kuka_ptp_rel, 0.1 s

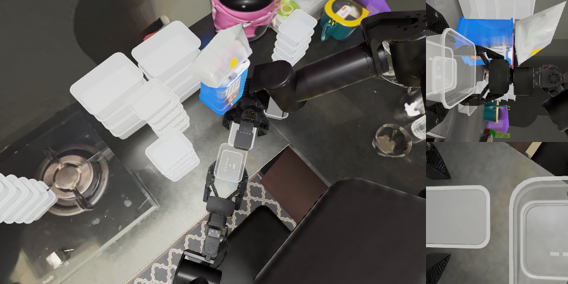R joints -67 -55 104 -101 15 17 56, 370 -254 3, 0 0 -100, 82 57 0, 97. L joints -6 20 -64 -67 11 -40 2, 304 -127 74, 57 -82 0, -82 -57 0, 72. Camera 181 51 891, 24 -21 -95, -66 -75 0

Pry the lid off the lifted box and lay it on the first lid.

R: PTP_REL {A1 -1.28, A2 -1.57, A3 -0.60, A4 -3.41, A5 -0.07, A6 1.26, A7 1.94}
R: GRIP(95.9)
L: GRIP(55.9)
